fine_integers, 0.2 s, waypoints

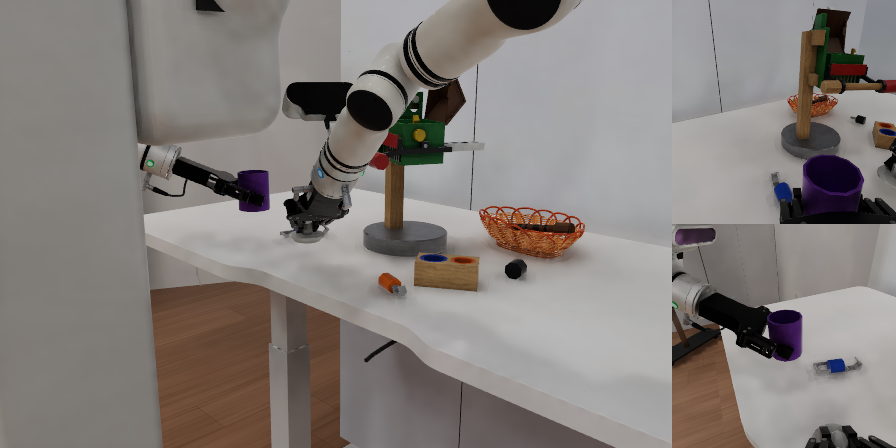R 232 43 67, 33 72 -61, 91 -41 0, 17. L 251 191 87, 71 -59 -39, -63 -78 2, 51. Camera -362 -607 282, 69 68 -24, 70 -71 0
23215,4251,6704,-20660,-13332,-10128,1674,25122,19119,8715,22113,-7676,14473,5099

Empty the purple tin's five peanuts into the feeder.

23204,4256,6702,-20667,-13333,-10126,0,25128,19918,7210,22052,-7655,14523,1003
